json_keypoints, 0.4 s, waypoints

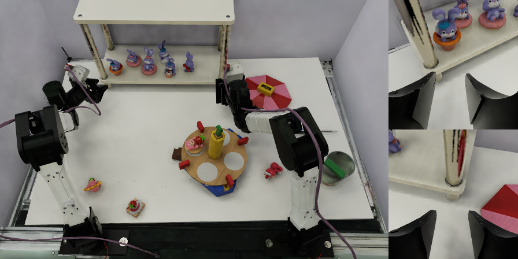R 538 -107 79, 93 19 -30, 21 -98 2, 45. L 539 361 105, 87 -49 -8, -50 -87 -5, 42. Camera -178 -6 942, 53 1 -85, 1 -100 -1
{"right": {"points": [425.8, -130.7, 114.8, 531.0, -75.7, 77.8, 544.7, -139.3, 79.3]}, "left": {"points": [435.1, 419.8, 113.9, 523.6, 333.6, 103.3, 554.6, 387.7, 106.5]}}

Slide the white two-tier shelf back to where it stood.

{"right": {"points": [432.5, -125.5, 127.9, 541.0, -70.8, 102.0, 553.7, -133.6, 102.3]}, "left": {"points": [471.2, 478.9, 109.7, 543.3, 378.6, 98.9, 583.1, 426.7, 98.1]}}
